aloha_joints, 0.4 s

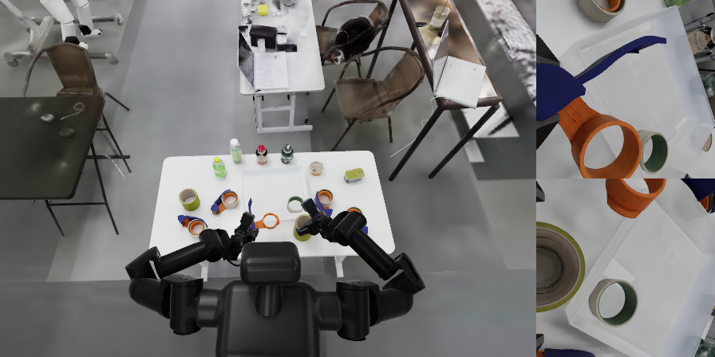R joints -22 -49 35 -120 -63 65 -14, 418 -148 150, 43 37 -82, 65 -76 0, 106. L joints -27 51 -62 -124 75 33 51, 388 101 135, 65 -22 -73, -39 -92 -6, 43. Camera -100 -17 1474, 49 3 -87, 3 -100 -2
[-0.465, 0.893, -1.086, -2.164, 1.312, 0.577, 0.884, 0.40, -0.379, -0.860, 0.619, -2.097, -1.103, 1.127, -0.241, 1.00]

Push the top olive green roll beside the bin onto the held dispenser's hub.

[-0.465, 0.893, -1.086, -2.164, 1.312, 0.577, 0.884, 0.00, -0.377, -0.845, 0.654, -2.059, -1.048, 1.089, -0.210, 1.00]
